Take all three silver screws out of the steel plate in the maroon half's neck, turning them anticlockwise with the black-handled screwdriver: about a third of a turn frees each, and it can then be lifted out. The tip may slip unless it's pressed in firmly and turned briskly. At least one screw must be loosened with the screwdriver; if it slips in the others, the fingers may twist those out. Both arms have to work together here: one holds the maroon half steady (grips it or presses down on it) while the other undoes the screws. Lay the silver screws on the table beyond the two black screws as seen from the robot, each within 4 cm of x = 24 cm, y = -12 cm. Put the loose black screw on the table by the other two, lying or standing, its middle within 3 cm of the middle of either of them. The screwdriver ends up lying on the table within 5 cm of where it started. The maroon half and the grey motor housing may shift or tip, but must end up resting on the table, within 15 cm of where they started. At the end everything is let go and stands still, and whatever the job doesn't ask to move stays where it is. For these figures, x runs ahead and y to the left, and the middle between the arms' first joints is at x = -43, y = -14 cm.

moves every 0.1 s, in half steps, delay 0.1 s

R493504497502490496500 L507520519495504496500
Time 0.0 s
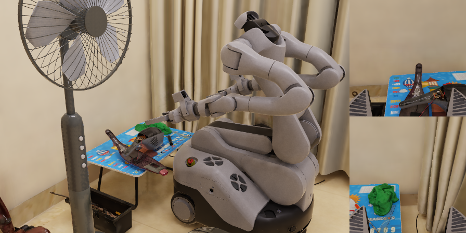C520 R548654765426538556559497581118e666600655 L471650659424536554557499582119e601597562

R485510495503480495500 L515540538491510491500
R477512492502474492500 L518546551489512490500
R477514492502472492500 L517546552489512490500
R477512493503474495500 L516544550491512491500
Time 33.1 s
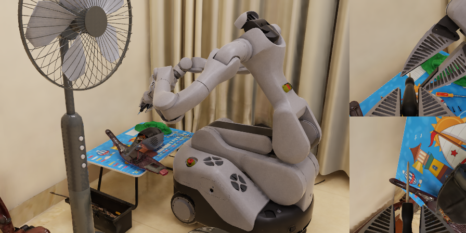C520 R450664734432564464572567483038e594618765 L455658725463560571593517534026e486603583

R544468519e532506502
R543478502511490501500e524510496 L495496496496510503490
R542506476518482500500 L491492491494518508490
R535510463523474502500 L475486484490524513490
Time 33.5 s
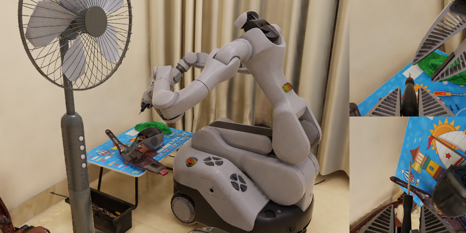C520 R459659735434567464573568491038e599618766 L455657725467561572594519527026e485599582

R529512461527472504500 L474486481488530516490
R528512458529470505500 L466480478487530518490
R527510457529470505500 L467480476487530518490
R526510459530472503500 L466478478487532518490
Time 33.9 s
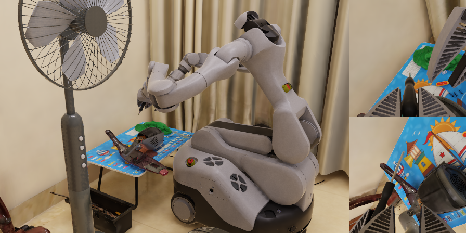C520 R464662728439571465571568515038e600617767 L452656721475564573595529507026e483588578

R527508457530472503500 L467476480488532516490
R526506455529470505500e492470521 L467474480488530516490e500474496
R526508455529470505500e492464523 L467474480488530516490e499484497
R521498470530472507500 L474482481489532515490
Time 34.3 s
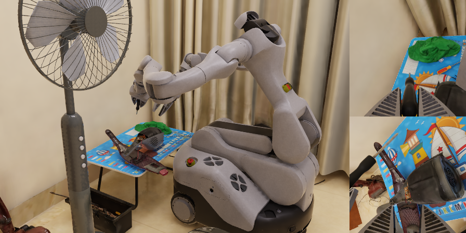C520 R471666718446578468564563544038e598614769 L446651717486569571589540479026e482579577

R521502465528470506500 L474482481488532516490
R519514456527470504500 L471478482488532516490
R511518448529470505500e462476506 L472476485488532516490
R499524440529470505500e446474501 L471474486490532517490e489508515
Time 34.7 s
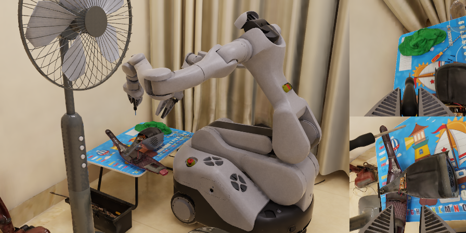C520 R475669711449582472553555564038e594611770 L442649713494574567579545458026e481576578

R478514448530472507500 L474474485490532517490e489512519
R474522442528472506500 L478484485489532515490
R480532433527470504500 L478482485489532515490
R486518458516482503500e448474493 L483484494494520508490
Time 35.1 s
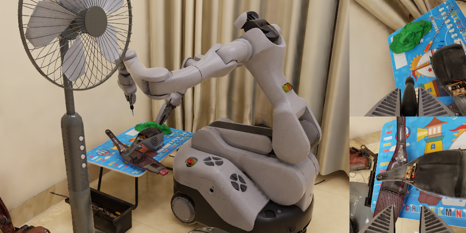C520 R473675700452585479537542583038e583609768 L438646709500579561561549438026e479577581

R485518457516482503500e445466494 L483482494493520510490
R473516459524478505500 L480486486490526513490
R479510464518482504500 L484484492493520510490
R487516456518482504500 L483484494493520510490e485474522
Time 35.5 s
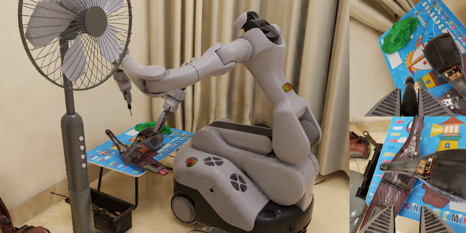C520 R470681690453587484524530592038e571605763 L434643706504583556546549425026e476575586

R485532451524476505500e436470468 L482486487490526513490e482466529
R486518458516482503500e443460480 L477472493495518511490
R473506463517482506500 L477474493494520513490
R477522454522478504500 L478486485489528515490
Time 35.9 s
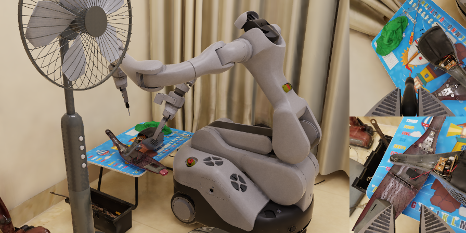C520 R469686684454588489513519597038e562602759 L432641704506586551532547418026e473571590

R488520459516482503500 L484484492493520510490e489456524
R488522459516482503500e451466459 L476466495497520512490
R482536458522478504500e440460445 L472470489492526516490
R465532457518482504500 L469470486490532517490
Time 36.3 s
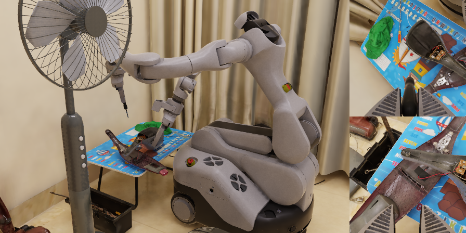C520 R467693675454588495498505600038e553599749 L429641700508590542512541410026e470563597

R464540468512488503500 L468460489492532518490
R467556485508492502500 L470466493491534520490
R472564489e486512458 L476482495489534519490
R476556495e489508466 L483514499487534518490
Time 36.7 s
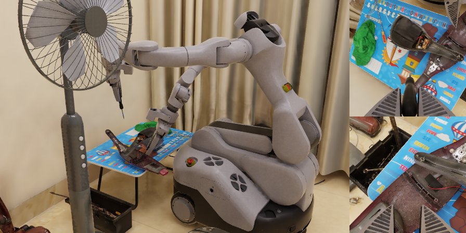C520 R460702671453588497493500600038e547599740 L424638697507594534489535407026e469555606

R474540494 L490534502488532516490
R484522497 L501554503489534515490
R496510498 L503564499487534514490e498494543
R503504499 L504566502487532514490e499492544
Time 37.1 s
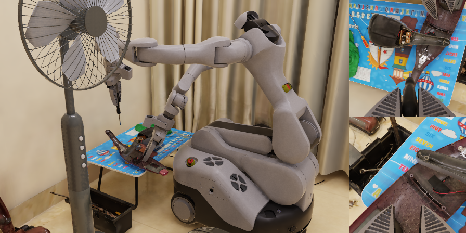C520 R456708670453588497493500600038e546601735 L423649697503597524461523411026e468554616

R504504502 L497546505488530516490
R502504501 L501528507493520510490
L505530504495518506490
Re495488502 L501532503494518508490
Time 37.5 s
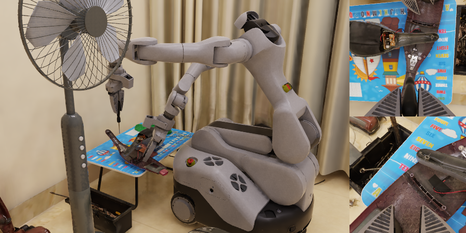C520 R456709670453588497492499600038e546601735 L422655697498598518447514417026e467554621

Re495486502 L504534500493516506490e500498518
R494492499 L505528503496514505490e501492516
L496510503497508505490
L498506504498506504490
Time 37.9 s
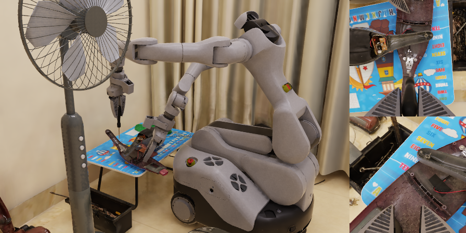C520 R457709671453588497492499600038e545599735 L423661697496599515438509422026e467554624

L497512501496506505490
L499514502496506503490
L501512503498506504490
L499512502498506504490
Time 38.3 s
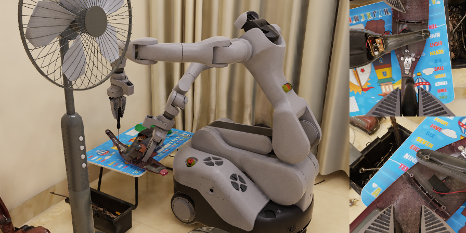C520 R456709671453588497492499600038e545599735 L422663697494599513435506425026e468554625

L499512502498506504490e502488510
L499510502e503484512
L492496507
Re497490501 L493494506
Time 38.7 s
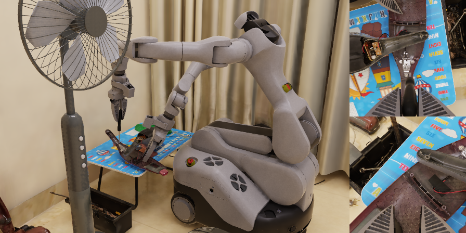C520 R456709671453588497492499600038e545599735 L423665697493599512432505427026e468553626

Re496490503 L496500500
L496500500
L496500500
L496500500
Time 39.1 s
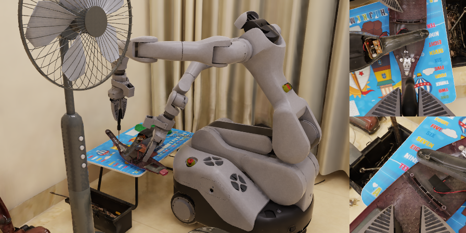C520 R456709671453588497492499600038e544598735 L423665697493599513432504427026e468553626

hold
hold
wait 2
R495510502
R488518501
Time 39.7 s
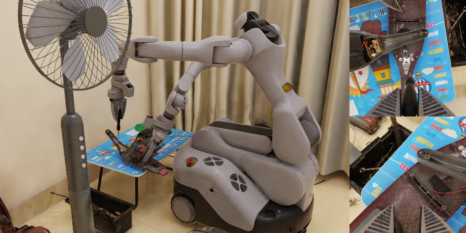C520 R456709670453588497492499600038e544598734 L422665697493599512432504427026e468553626

R488522503
R491520500
R493518501
R495514502
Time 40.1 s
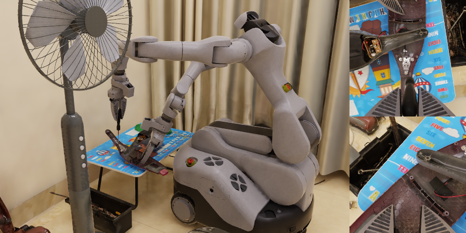C520 R454712671452588497493500600038e544600732 L422665697492599512432504427026e468553626

R498510504
R498510504e506516496
R496510503e507520494
R499510502
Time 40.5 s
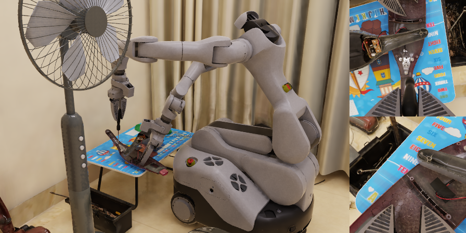C520 R453714670452588497492499600038e545602730 L422665697492599512432504427026e468553626

R498510504
R496506503
R497506501
R498504499
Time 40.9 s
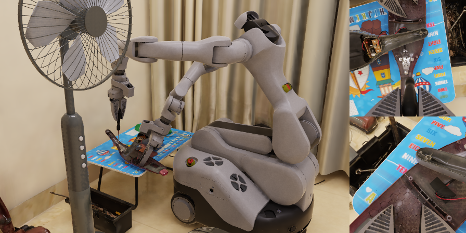C520 R452715671453588497493500600038e545603730 L422665697492599512432504427026e468553626

hold
hold
hold
hold
hold
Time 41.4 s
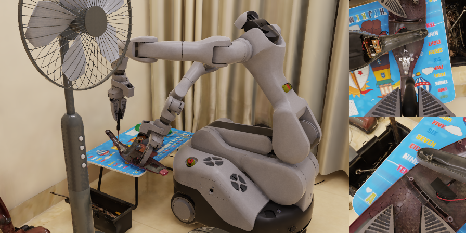C520 R452715671453588497492499600038e545603729 L422665697492599512432504427026e468553626

hold
hold
L502504505
L504508511
L505510513502502501490
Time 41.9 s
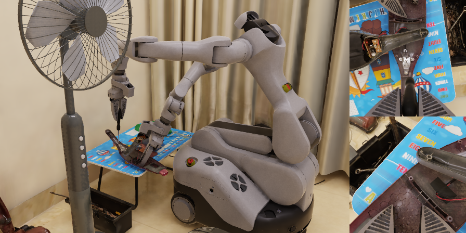C520 R452715671453588497492499600038e545604729 L422665698492599512432504427026e468553627

L503508508
L505506509e502490510
L503506508e503488512
L499498515
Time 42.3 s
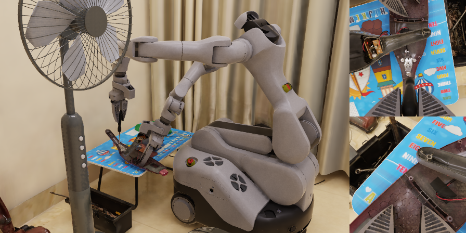C520 R452715671453588497492499600038e545604729 L423667699492599513432504427026e468553628

L501500512
L501506503
L500508500
L500506500
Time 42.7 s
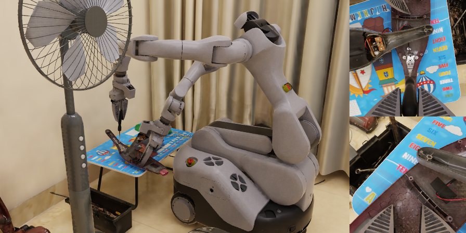C520 R452715671453588497492499600038e545604729 L423667701492599513431504427026e468552629

L500504500
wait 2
L500506500
L500510500
L502510501
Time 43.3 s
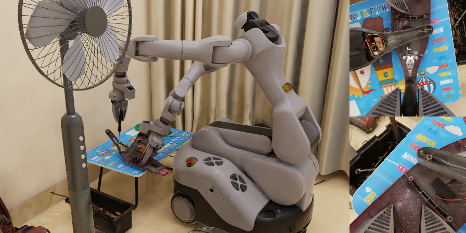C520 R452715671453588497492499600038e545604729 L423669701492599513431504427026e468553629

L502510501
L499508502
L501506503e502490510
L501504503e505488509
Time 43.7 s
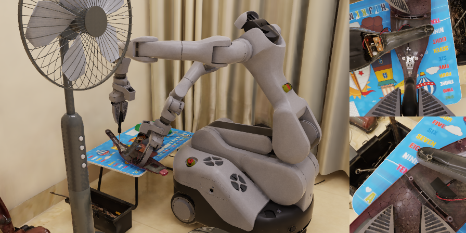C520 R452715671453588497492499600038e545604729 L423670701492599513432504427026e468553629

L498496504
L501496507
hold
hold
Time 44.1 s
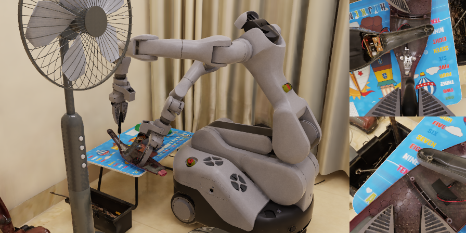C520 R452715671453588497492499600038e545603729 L423671701492599513431504427026e468552630

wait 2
L503492499
L503484499
L497482496
L498486495
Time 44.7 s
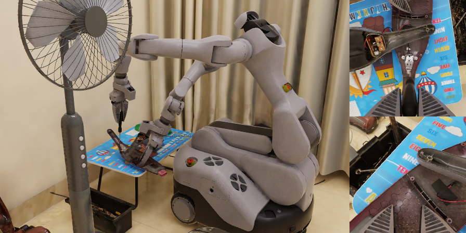C520 R452715671453588497492499600038e545603729 L423669701492599514432505427026e469551630

L504492497
L506498501
L507500503
L502502501e503488508
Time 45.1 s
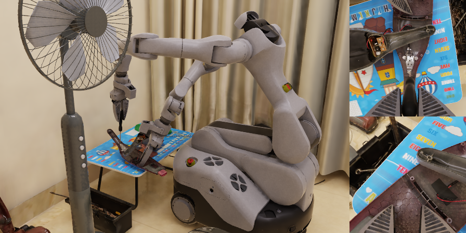C520 R452715671453588497492499600038e545603729 L424668702492599513431504427026e469550630

L500504500e505486509
L497494507
L499494506
hold
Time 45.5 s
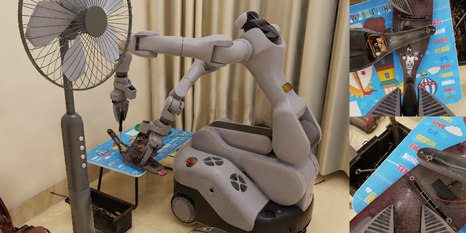C520 R452715671453588497492499600038e545603729 L424668702492599513432504427026e469549631

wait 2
L504498502
L505498504
hold
L498502499
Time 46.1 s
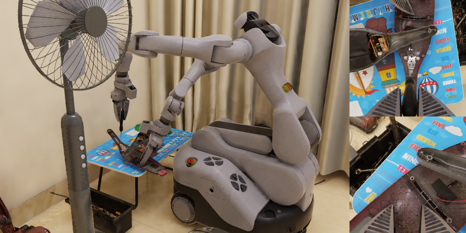C520 R452715671453588497492499600038e545603729 L425668702492599513431505427026e469549631

hold
L498504499
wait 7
L500502500
L499504502
L499506502
L499506502
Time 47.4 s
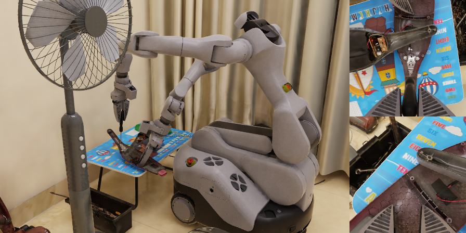C520 R452715671453588497492499600038e545604729 L425669702492599513432504427026e469549631

L501506503
L501504503
L500504500
L500504500
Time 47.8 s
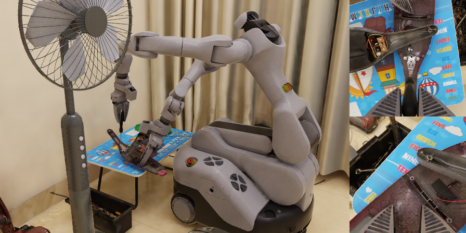C520 R452715671453588497492499600038e545604729 L425670702492599513432504427026e469550632

Le503492508
Le504492506
L499496502
hold
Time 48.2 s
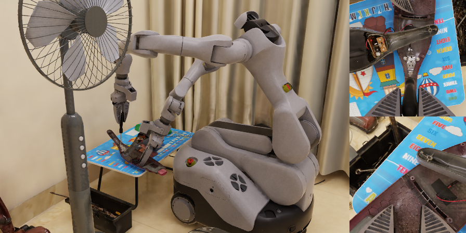C520 R452715671453588497492499600038e545604729 L425671702492599513432504427026e469549633

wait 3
L500500500
L499502502
L499504502
L500506500501500498490
L500504500503484495490
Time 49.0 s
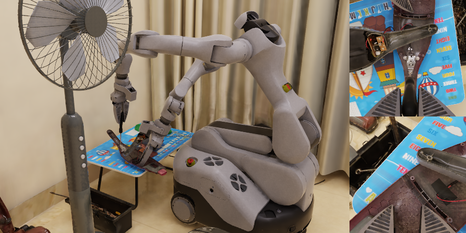C520 R452715671453588497492499600038e545604729 L424671703492599513432504427026e469549633

L500504500503468493490
L495506496503452493490
L494506493503440493490
L494504495505430494490
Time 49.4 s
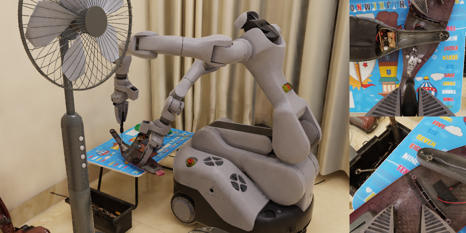C520 R452715671453588497492499600038e545604729 L425671703494599514457510410025e469550630

L494502495506422492490
L494504493505420489490
L493504492505420489490
L494504493504420491490
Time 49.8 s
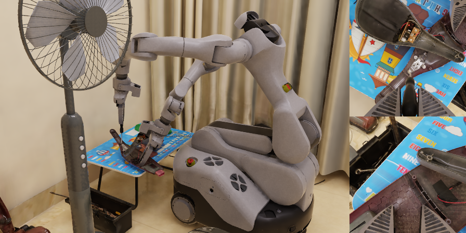C520 R452715671453588497492499600038e545604729 L425671703493599515511515402026e468550624

L496504494504418491490
L498502495505418489490
L498502495507420490490
L496504494506420492490
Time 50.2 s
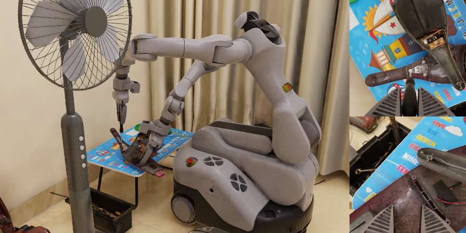C520 R452715671453588497492499600038e545604729 L425671703493599515557516420026e468551622

L497506492504420491490
L499508493503420488490
L500508491503420488490
L499510488502420490490
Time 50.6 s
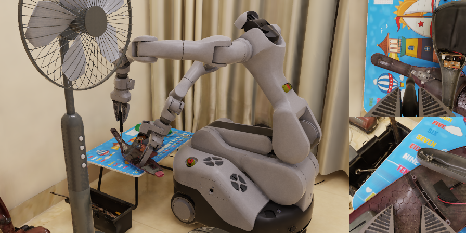C520 R452715671453588497492499600038e545604729 L425670704492598515592513464026e468553624

L501514487502420490490e497552516
L505518485501420487490e500528524
L511528476501420485490
L498508486502422490490
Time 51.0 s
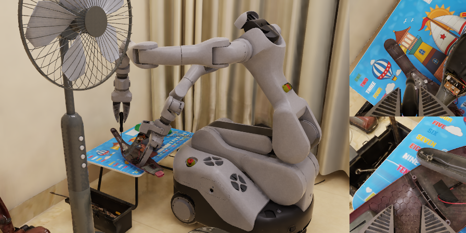C520 R452715671453588497492499600038e545604729 L426671704492599515599506515025e467559628

L491494491504416491490e505488527
L492492489502416490490e504494520
L491492487502418490490e503496512
L490492489501436494490
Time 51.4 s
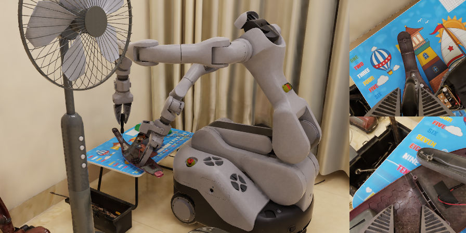C520 R452715671453588497492499600038e545604729 L427673704492599515589500546025e468557631

L487490485498456495490
L488494483496476498490
L490498493497494501490
hold
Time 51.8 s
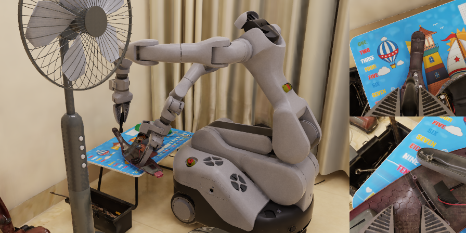C520 R452715671453588497492499600038e545604729 L426671703491599513576498565025e468557632

L500502496
L500502496
L500502496
L500502496
L500502496
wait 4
L501496498
L501490498
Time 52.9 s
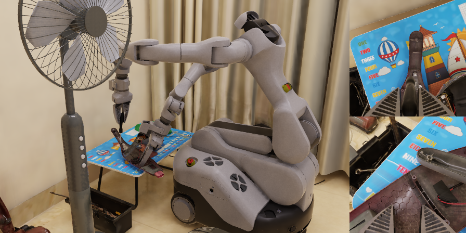C520 R452715671453588497492499600038e545604729 L426671702491599512576499565025e468556632

L503480499
L503476499
L500482500e504470500
L500484500e505468503
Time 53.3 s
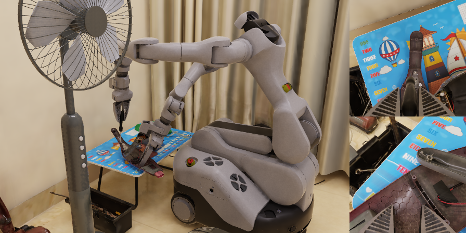C520 R452715671453588497492499600038e545604729 L427669700492599511576499565025e468554632

Re506512501 L497472512
Re508512502 L499474513
L500484504
L502486501
